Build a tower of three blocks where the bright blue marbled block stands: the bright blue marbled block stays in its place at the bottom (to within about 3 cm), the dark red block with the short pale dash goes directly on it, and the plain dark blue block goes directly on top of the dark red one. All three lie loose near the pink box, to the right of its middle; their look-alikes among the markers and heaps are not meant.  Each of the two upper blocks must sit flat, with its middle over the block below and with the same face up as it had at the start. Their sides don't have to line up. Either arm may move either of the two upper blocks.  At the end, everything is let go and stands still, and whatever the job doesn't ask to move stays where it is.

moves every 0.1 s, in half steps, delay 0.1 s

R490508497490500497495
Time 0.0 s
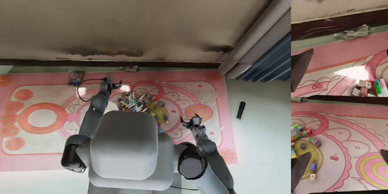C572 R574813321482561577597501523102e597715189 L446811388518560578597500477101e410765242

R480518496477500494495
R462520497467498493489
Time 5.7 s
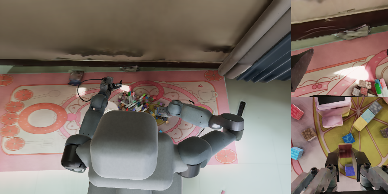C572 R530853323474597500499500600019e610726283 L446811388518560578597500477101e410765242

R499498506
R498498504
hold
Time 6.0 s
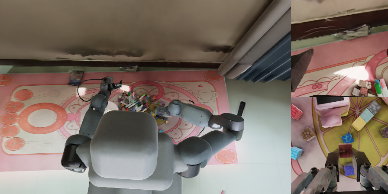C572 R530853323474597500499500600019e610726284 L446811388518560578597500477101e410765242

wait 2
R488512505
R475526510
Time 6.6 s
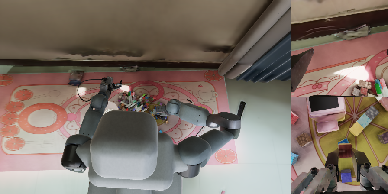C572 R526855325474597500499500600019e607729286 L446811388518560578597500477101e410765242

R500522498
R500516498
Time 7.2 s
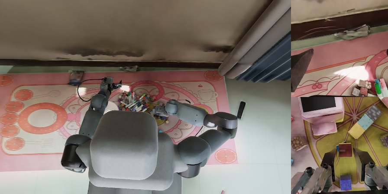C572 R526859326474597500499500600028e605731286 L446811388518560578597500477101e410765242

hold
hold
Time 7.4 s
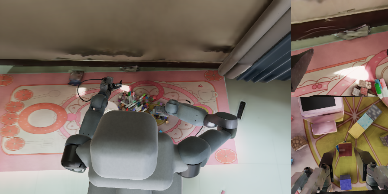C572 R526859326474597500499500600030e605731286 L446811388518560578597500477101e410765242

hold
R500480498
R500460498
R532464501500496500500
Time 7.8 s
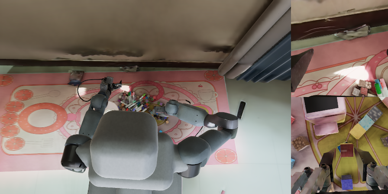C572 R526858325474597500499500600030e606730286 L446811388518560578597500477101e410765242

R563478504500494500500
R579500507502496498500
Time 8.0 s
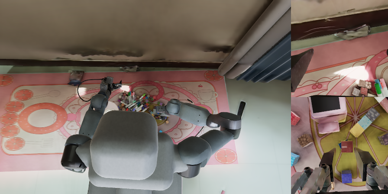C572 R529854325473596499497500600030e608727285 L446811388518560578597500477101e410765242

R569512504500496498500
R548514500
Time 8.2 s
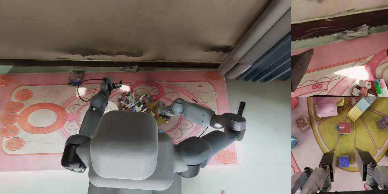C572 R536854326473596499496500600030e611724283 L446811388518560578597500477101e410765242

R536510503500498498500
R518504500
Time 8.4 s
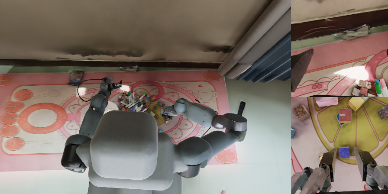C572 R540856326474596499495500600030e612723282 L446811388518560578597500477101e410765242

R510502499
R504500500
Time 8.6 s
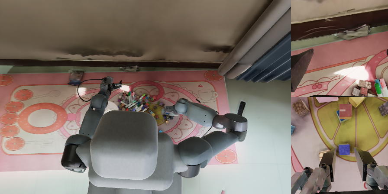C572 R541856326474597499495500600030e612723282 L446811388518560578597500477101e410765242

hold
R504500500
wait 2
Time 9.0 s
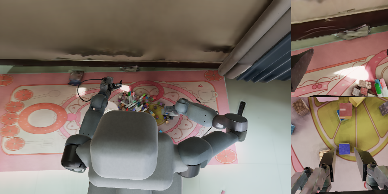C572 R542856326474597499494500600030e612723282 L446811388518560578597500477101e410765242

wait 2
R502516500
R502532500
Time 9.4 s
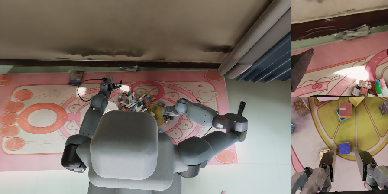C572 R542856326474597499494500600030e612723282 L446811388518560578597500477101e410765242

R500538498
R500536496
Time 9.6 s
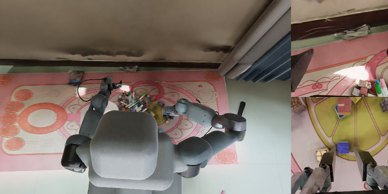C572 R542859326474597499494500600030e611725283 L446811388518560578597500477101e410765242

R500526498
R500518498
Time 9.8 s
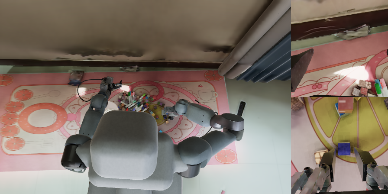C572 R542862326474597499494500600030e610726283 L446811388518560578597500477101e410765242

R498512498
R498508498
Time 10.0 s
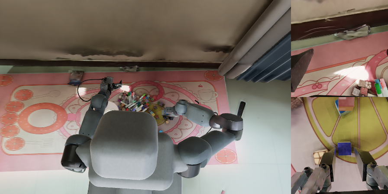C572 R543864326474597499494500600030e609727283 L446811388518560578597500477101e410765242

R496504498500500500470
R496502500500500502470
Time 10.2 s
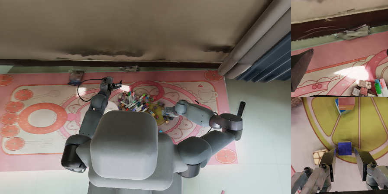C572 R543864326474597499494500600025e609727284 L446811388518560578597500477101e410765242

R496502500500500502480
R498502500500500500482
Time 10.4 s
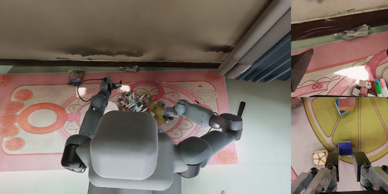C572 R543864326474597499494500600019e609727284 L446811388518560578597500477101e410765242

R498502500500500500482
R498502498500500500482
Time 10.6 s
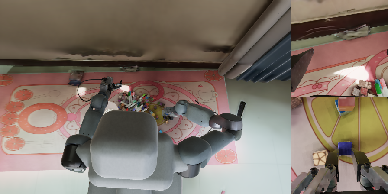C572 R542864326474596499494500600019e609727283 L446811388518560578597500477101e410765242

R498480498
R498462498
R476440502
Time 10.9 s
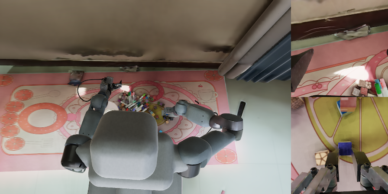C572 R543863325474597498494500600019e610726283 L446811388518560578597500477101e410765242

R454428506
R436434508
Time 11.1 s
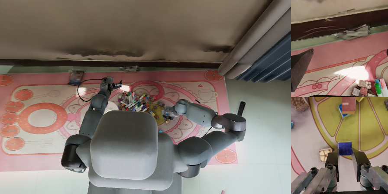C572 R541857325475597498494501600019e611724283 L446811388518560578597500477101e410765242

R440450505e496502502
R456470502e494508503
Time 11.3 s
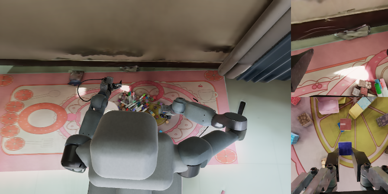C572 R535851326475597498494500600019e611723284 L446811388518560578597500477101e410765242

R462480501
R482492500
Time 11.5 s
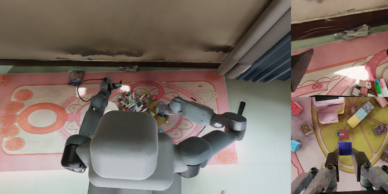C572 R531849326474597499494500600019e611724284 L446811388518560578597500477101e410765242

R492496501
R496498502
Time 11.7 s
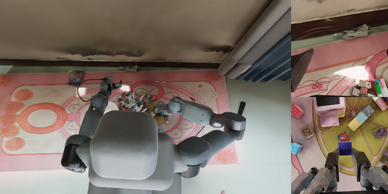C572 R530848326474597499494500600019e611724284 L446811388518560578597500477101e410765242

R496498502
R496498502
R498498502
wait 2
R488512499
R478524500
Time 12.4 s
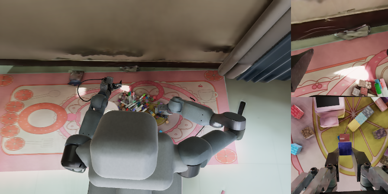C572 R530848326474597499494500600019e610725284 L446811388518560578597500477101e410765242

R480530498
R492530499
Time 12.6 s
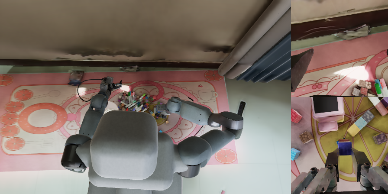C572 R527850326473596499494500600019e608727285 L446811388518560578597500477101e410765242

R500522498
R502516498
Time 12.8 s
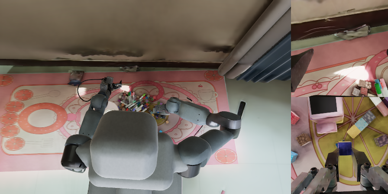C572 R526853326474596499494500600019e607728286 L446811388518560578597500477101e410765242

R502510498500498500514
R502504498502498500513
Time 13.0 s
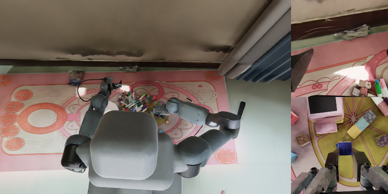C572 R526854326474596498494500600019e607729286 L446811388518560578597500477101e410765242

R502502498502500500511
R502502496
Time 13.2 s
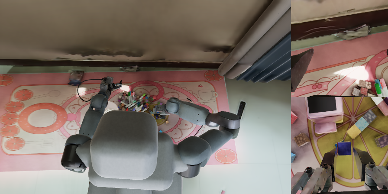C572 R526854327473596499494499600029e606729286 L446811388518560578597500477101e410765242

R504502498
hold
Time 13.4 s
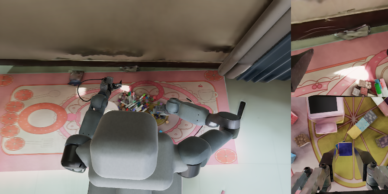C572 R526854326473596499494499600030e607729286 L446811388518560578597500477101e410765242

hold
R502484500
R500468498
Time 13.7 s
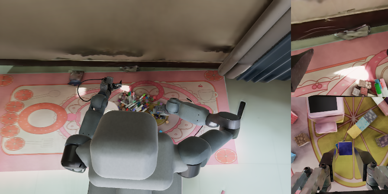C572 R526854326474596499494499600030e607728286 L446811388518560578597500477101e410765242

R512444503500500500513
R525430508500500500513
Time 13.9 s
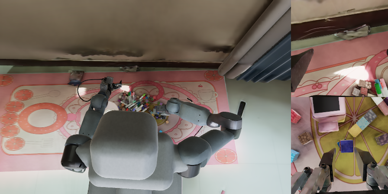C572 R527851325474597499494500600032e609726285 L446811388518560578597500477101e410765242

R542430516500500500523
R548438516500500500517
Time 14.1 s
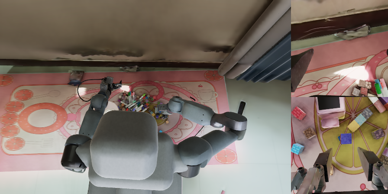C572 R531844326474597498494500600043e612722284 L446811388518560578597500477101e410765242

R546452516502500500513
R535460513502500502506
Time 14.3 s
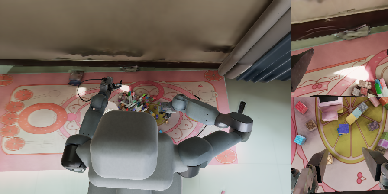C572 R536838327475597498494500600055e615718282 L446811388518560578597500477101e410765242

R523472508
R517482509
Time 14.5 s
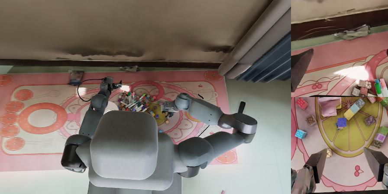C572 R540835328474597499494500600059e617715280 L446811388518560578597500477101e410765242

R507490505
R500496504
